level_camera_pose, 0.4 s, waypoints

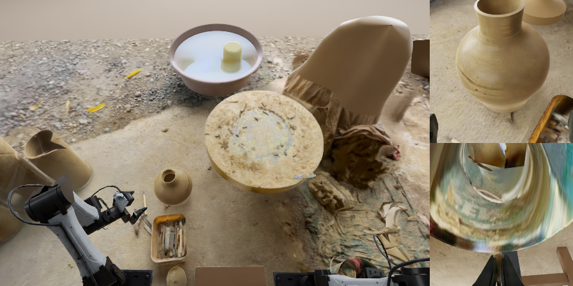R 518 971 -30, -15 99 0, -12 -2 -99, 5. L -348 1019 288, 63 49 61, 70 0 -72, 98. Camera 892, 0 87 50, 100 0 0
R629743242485599500488498401005 L413755322563549561570500428098

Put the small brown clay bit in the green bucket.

R632775242491600501490500401000
